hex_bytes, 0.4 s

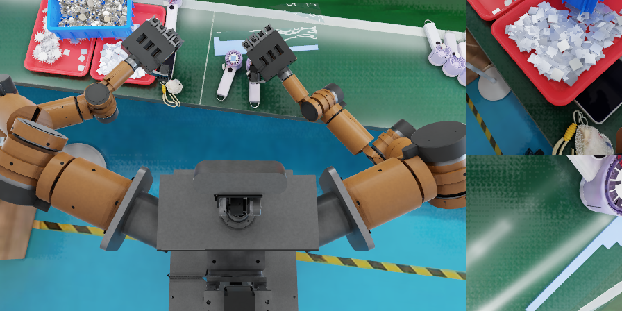R 92 1281 684, -4 94 33, 2 33 -94, 26, tips -96 -80 142, -87 -103 145, -64 -119 143, -37 -90 43, -19 -109 35. L -221 1243 649, -8 99 7, 8 -7 99, 63, tips -95 71 152, -112 136 153, -88 155 151, -37 90 42, -19 109 35. Camera 1358, 1 97 23, 100 -1 0

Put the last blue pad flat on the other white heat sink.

7FB7F27218068097FCB1B80583E8437487048587486F085B800800800800800800800800800800800800962800800800800800800800800800800800800800800800
